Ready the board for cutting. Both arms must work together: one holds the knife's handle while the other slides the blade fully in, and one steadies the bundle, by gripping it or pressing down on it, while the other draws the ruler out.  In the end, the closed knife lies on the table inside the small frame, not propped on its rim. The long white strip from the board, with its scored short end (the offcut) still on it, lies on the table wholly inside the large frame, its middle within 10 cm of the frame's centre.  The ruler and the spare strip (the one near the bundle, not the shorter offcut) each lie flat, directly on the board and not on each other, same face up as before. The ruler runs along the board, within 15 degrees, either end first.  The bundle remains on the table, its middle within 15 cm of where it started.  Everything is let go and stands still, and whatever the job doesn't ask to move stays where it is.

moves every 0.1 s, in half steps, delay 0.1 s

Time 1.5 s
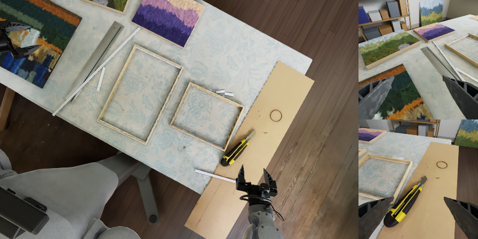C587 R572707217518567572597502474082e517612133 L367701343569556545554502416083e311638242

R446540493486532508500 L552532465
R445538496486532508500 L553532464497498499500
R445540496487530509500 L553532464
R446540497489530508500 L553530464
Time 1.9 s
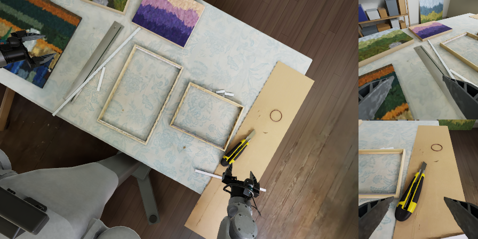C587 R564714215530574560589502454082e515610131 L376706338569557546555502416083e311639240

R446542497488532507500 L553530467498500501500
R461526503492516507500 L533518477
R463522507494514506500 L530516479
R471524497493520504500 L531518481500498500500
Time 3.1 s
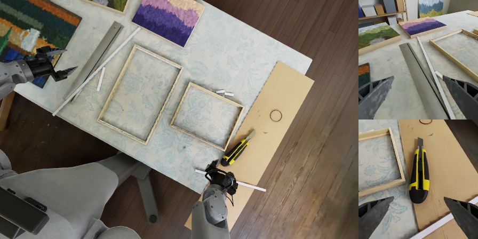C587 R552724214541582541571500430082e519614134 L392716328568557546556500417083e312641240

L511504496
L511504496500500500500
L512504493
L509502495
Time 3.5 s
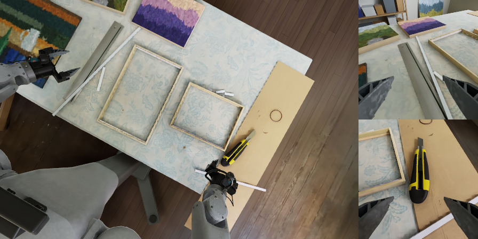C587 R552724214541582541571500430082e519614134 L394716327568557546556500417083e312641241

L504500498
hold
hold
R507516510499500503478
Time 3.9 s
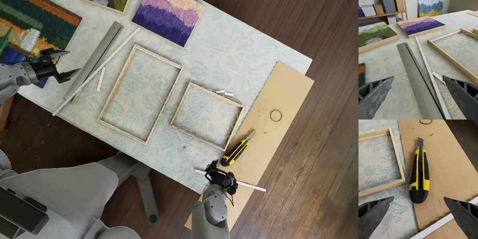C587 R552724214541582541571500430082e520615135 L394717327568557546556500417083e312641241

R516530516499498503478
R519538522500498500488
R517538518
R511532517
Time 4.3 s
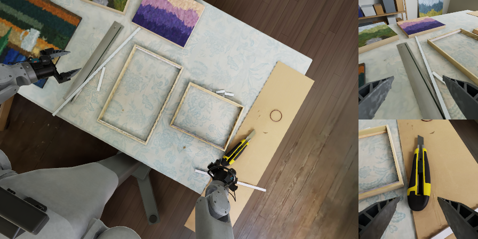C587 R555730218540582541572500430061e522618138 L394717327568557546556500417083e312641241

R507520508
R504516507
R506518506
R506518506
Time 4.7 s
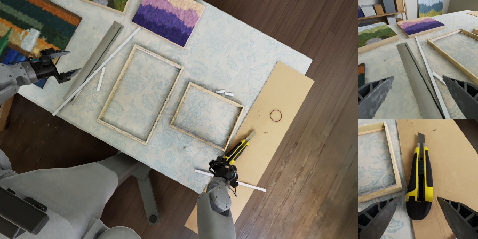C587 R557733219540582541572500430061e525621142 L394717327568557546556500417083e312641241

R505516504
R504514503
R504512503
R504512503
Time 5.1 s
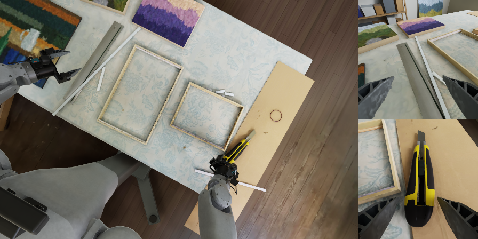C587 R558735220540582541572500431061e526623143 L394717327568557546556500417083e312641241

R504512503
R501510502
R500508500498500501460
R499504498498500501460
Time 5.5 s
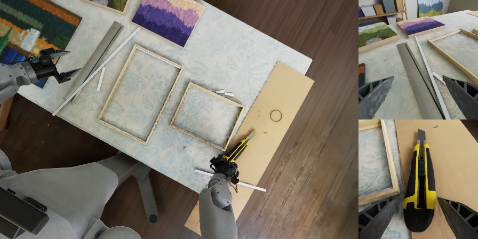C587 R558737221540582541572500431048e527624144 L394717327568557546556500417083e312641241

R499504498498500501460
R499504498498500501460
R499502498500500500460
hold
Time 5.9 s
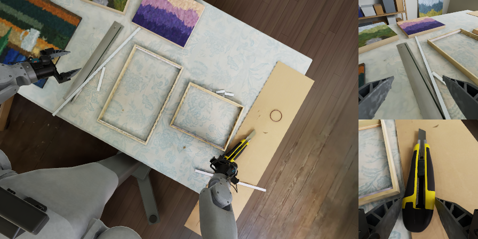C587 R558737221540582541572500431047e527624144 L394717327568557546556500417083e312641241

hold
hold
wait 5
R499480498498498501490 L521502493
R499458498498496501490 L542502484498504501500
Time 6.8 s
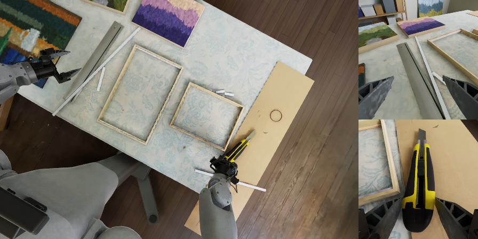C587 R558737221539582541572500431047e526623144 L395717327567557547556501417083e312641241

R503448510502486499490 L561502474497506499500
R507452517505478497490 L567502473498506501500
R506460515504478498490 L568502470498508501500
R503470519502478499490 L569502472498508501500
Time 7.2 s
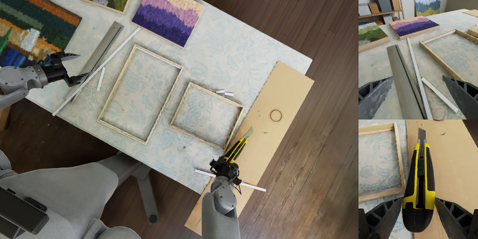C587 R556730221533583545580500440047e524620140 L406717322568558544554500416083e313641246

R501476527504476498490 L570504473498506501500
R500480525503476496490 L569502472500508500500
R498484526503476496490 L569500472500508500500
R497486531504476498490 L570500473498506501500
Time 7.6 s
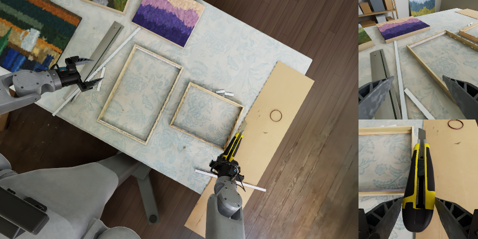C587 R554727226523583551591500458047e523619139 L421719316569560539549500413083e317644254

R498488533502476499490 L572496477500506500500
R495488537502476499490 L573494476501506497500
R492490541504474498490 L577496474499506498500
R491492541504476498490 L574498473
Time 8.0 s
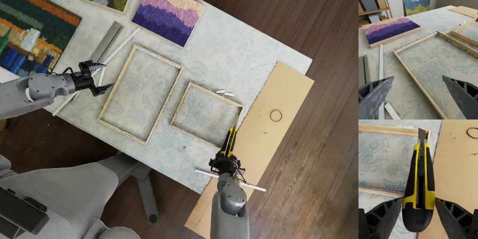C587 R552726230515583554596501473047e524620141 L432719312570562537546501411083e321653255

R492492541504476498490 L575494475501506497500
R491490541504474498490 L576498472499506498500
R492490541504476498490 L573498474499506498500
R491490541504476498490 L572498473497508499500
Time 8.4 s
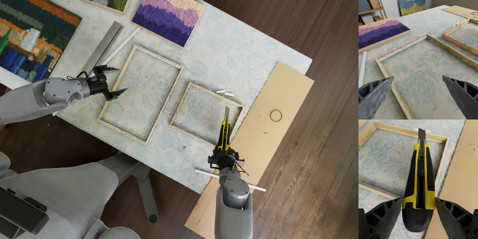C587 R549726237503583556600501493047e527623145 L448719306571562533542501409083e330667256

R489490542502474499490 L572500473498510501500
R491490541502476499490 L573498474498510501500
R493490542504476498490 L574500473499512503500
R490492540504474498490 L574500473499514503500
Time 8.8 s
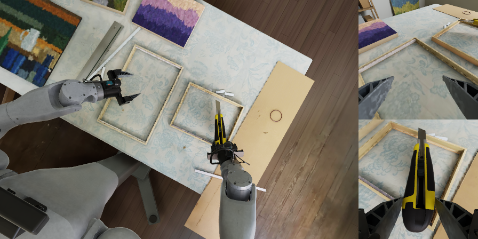C587 R546726243493583555599501511047e529626149 L461720301571564528535501406083e341675259

R490492540504476500490 L572498473499514503500
R493494538504476500490 L572498473499512503500
R496496534504474498490 L575500471499512503500
R495496532504476498490 L573500472499512503500e564508534
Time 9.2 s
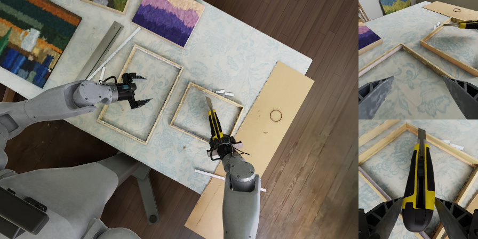C587 R543727248482583553596501529047e531630154 L474720295571567521527501404083e353680263

R495502532504476500490 L573500472497514504500e564502538
R496510530504474500490 L572500473500514504500
R496514527502476499490 L572498473499512503500
R498524517502482499490 L572500470499514503500
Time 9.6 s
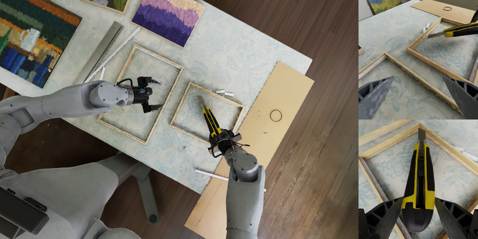C587 R542729252474582551590501544047e533633160 L486721291571569515519501402083e364681268

R500530512502486499490 L573500472500514504500
R500536504500490500490 L570500473500512504500e571486530
R499526507 L572498473500514504500e571480530
R500518504 L572500473500514504500
